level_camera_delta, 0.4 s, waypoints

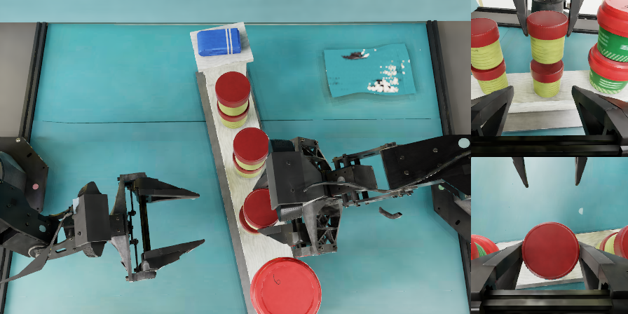R 39 590 100, -66 75 -7, -12 0 99, 54. L -70 615 88, 97 21 15, 16 0 -99, 63. Camera 797, -1 96 29, 100 1 0

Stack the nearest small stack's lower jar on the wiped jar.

R495517500500500500488 L500499499500500500501
